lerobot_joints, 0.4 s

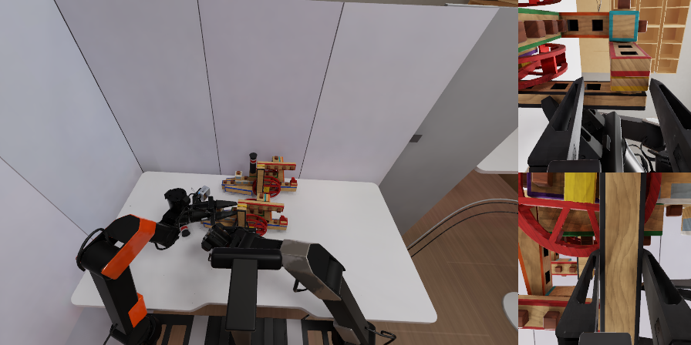R joints 68 122 -96 30 -57 -129, 300 36 130, 87 -2 -50, 3 100 1, 31. L joints -21 103 -39 -60 -55 -83, 324 64 187, 24 -97 -7, 0 -7 100, 52. Camera -100 -13 808, 70 -1 -72, 3 -100 4
{"right_j1.pos": 68.1, "right_j2.pos": 122.2, "right_j3.pos": -96.3, "right_j4.pos": 29.8, "right_j5.pos": -56.6, "right_j6.pos": -128.6, "right_grip.pos": 32, "left_j1.pos": -21.2, "left_j2.pos": 102.7, "left_j3.pos": -38.8, "left_j4.pos": -59.8, "left_j5.pos": -55.4, "left_j6.pos": -82.8, "left_grip.pos": 54}

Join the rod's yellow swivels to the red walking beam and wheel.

{"right_j1.pos": 68.1, "right_j2.pos": 122.2, "right_j3.pos": -96.3, "right_j4.pos": 29.8, "right_j5.pos": -56.6, "right_j6.pos": -128.6, "right_grip.pos": 0, "left_j1.pos": -15.8, "left_j2.pos": 95.7, "left_j3.pos": -51.0, "left_j4.pos": -27.5, "left_j5.pos": -57.7, "left_j6.pos": -54.2, "left_grip.pos": 62}
